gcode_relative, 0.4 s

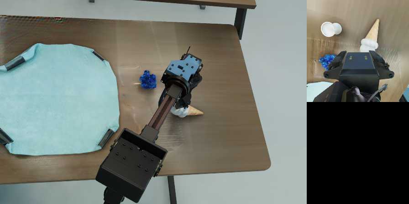R 360 -211 67, 8 -6 -100, -96 -29 -5, 47. Camera -4 -2 743, 44 -19 -88, -7 -98 18

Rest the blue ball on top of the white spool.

G91 G1 X15.7 Y13.7 Z-1.1 A-3.6 B-3.1 C15.6 S47.8
